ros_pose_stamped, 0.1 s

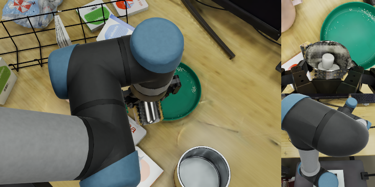R 508 -121 95, 10 15 -98, 85 -53 0, 66. Camera 284 -315 704, 33 31 -89, 69 -73 0
pose: {position: {x: 0.5077, y: -0.1207, z: 0.0948}, orientation: {x: -0.871, y: -0.484, z: -0.079, w: 0.043}}
gripper: {position: 0.0665}

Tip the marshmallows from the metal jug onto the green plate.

pose: {position: {x: 0.5645, y: -0.1284, z: 0.0889}, orientation: {x: -0.874, y: -0.485, z: 0.016, w: -0.009}}
gripper: {position: 0.0510}
